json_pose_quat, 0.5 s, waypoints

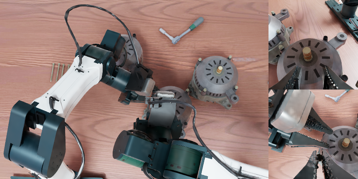R 197 8 242, 80 13 -58, 3 -98 -18, 8. L 252 4 178, -26 -84 -47, -94 32 -6, 24. Camera -3 1 921, 35 8 -93, 5 -100 -7
{"right": {"position": [0.197, 0.008, 0.242], "rotation": [0.086, -0.889, 0.027, -0.448], "gripper": 0.008}, "left": {"position": [0.252, 0.004, 0.178], "rotation": [0.404, 0.487, -0.706, 0.317], "gripper": 0.024}}

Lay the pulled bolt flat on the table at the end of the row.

{"right": {"position": [0.226, -0.013, 0.236], "rotation": [0.202, -0.885, 0.065, -0.415], "gripper": 0.004}, "left": {"position": [0.246, 0.046, 0.200], "rotation": [0.447, 0.551, -0.586, 0.392]}}
